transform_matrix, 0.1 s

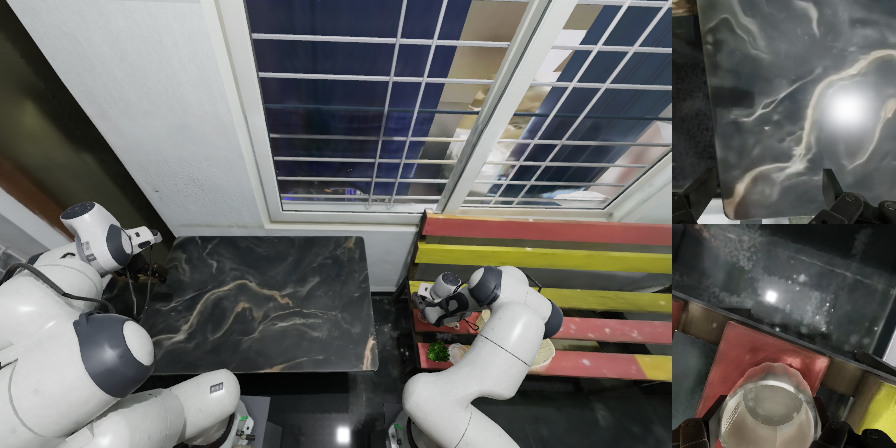R 480 -479 -218, 0 0 -100, 94 35 0, 71. L 357 588 246, 0 -1 -100, 1 -100 1, 87. Camera -47 -20 1081, 64 0 -77, 4 -100 3
right matrix: -0.353 0.936 -0.001 0.480 0.936 0.353 0.003 -0.479 0.003 0.000 -1.000 -0.218; gripper: 0.071
left matrix: 1.000 0.010 0.001 0.357 0.010 -1.000 -0.007 0.588 0.001 0.007 -1.000 0.246; gripper: 0.087

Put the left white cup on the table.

right matrix: -0.353 0.935 -0.002 0.478 0.935 0.353 0.003 -0.478 0.004 -0.001 -1.000 -0.214; gripper: 0.030
left matrix: 1.000 0.010 -0.001 0.357 0.010 -1.000 -0.006 0.588 -0.001 0.006 -1.000 0.246; gripper: 0.088
